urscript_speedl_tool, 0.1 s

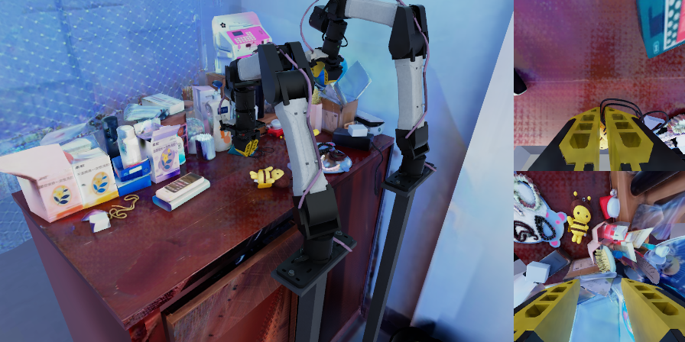R 224 352 1255, -17 97 15, -49 -22 85, 55. L -31 500 980, 1 100 -3, 70 2 71, 5. Camera 564, 0 50 87, 100 0 0

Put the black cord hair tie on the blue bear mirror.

speedl(in_tool([0.002, 0.017, -0.041, 0.03, 0.17, 0.54]), a=5) # right
rq_move(106) # right
speedl(in_tool([-0.028, 0.111, -0.049, 0.01, 0.04, 0.53]), a=5) # left
rq_move(255) # left
